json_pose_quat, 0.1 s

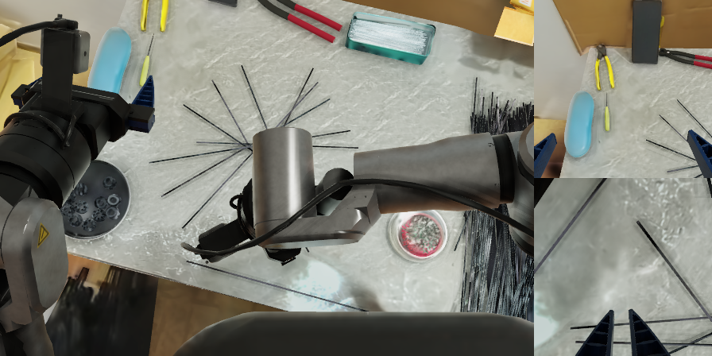R 283 -3 65, 1 6 -100, 88 47 4, 12. L 445 210 263, 83 -14 -54, -18 -98 -1, 101. Camera 149 7 860, 26 -1 -96, 1 -100 1
{"right": {"position": [0.283, -0.003, 0.065], "rotation": [0.009, -0.513, -0.858, -0.027], "gripper": 0.012}, "left": {"position": [0.445, 0.210, 0.263], "rotation": [0.038, 0.875, -0.081, 0.476], "gripper": 0.101}}

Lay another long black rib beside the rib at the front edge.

{"right": {"position": [0.330, 0.007, 0.064], "rotation": [-0.002, -0.360, -0.933, -0.025]}}
